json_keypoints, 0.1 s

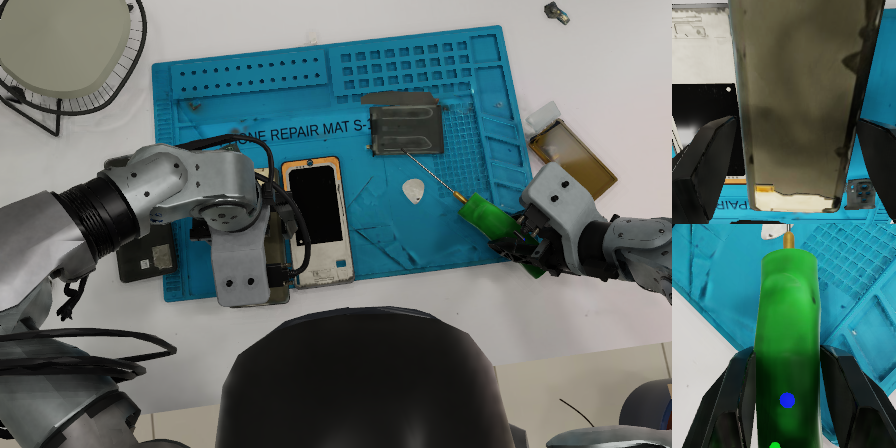R 208 -179 46, 28 56 -78, 68 -69 -25, 32. L 226 105 54, -8 -1 -100, -1 100 -1, 69. Camera 110 20 730, 18 -1 -98, -7 -100 0
{"right": {"points": [174.5, -246.2, 138.9, 190.4, -160.7, 52.2, 225.9, -196.7, 38.9]}, "left": {"points": [236.2, 106.2, 174.1, 225.8, 149.8, 54.2, 227.1, 61.0, 54.7]}}

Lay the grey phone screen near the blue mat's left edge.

{"right": {"points": [186.9, -238.8, 136.8, 195.8, -157.9, 47.0, 223.1, -178.6, 37.9]}, "left": {"points": [234.8, 138.8, 168.9, 224.8, 175.0, 48.9, 225.4, 100.1, 49.7]}}
